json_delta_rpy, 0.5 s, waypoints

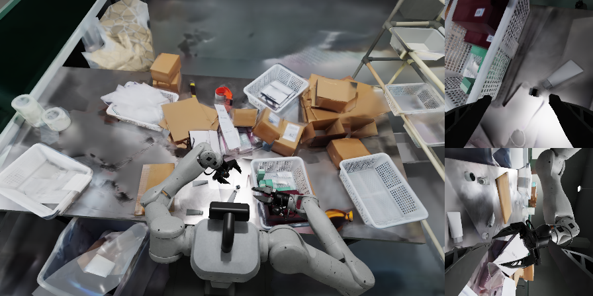R 294 -131 207, 27 94 -18, 6 17 98, 82. L 402 -37 130, -9 -61 -79, -51 70 -49, 82. Camera -164 21 1305, 54 2 -84, 7 -100 2

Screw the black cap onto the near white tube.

{"left": {"position": {"x": 25.5, "y": 60.2, "z": -56.2}, "rotation": {"roll": 24.9, "pitch": -6.7, "yaw": -21.2}}}
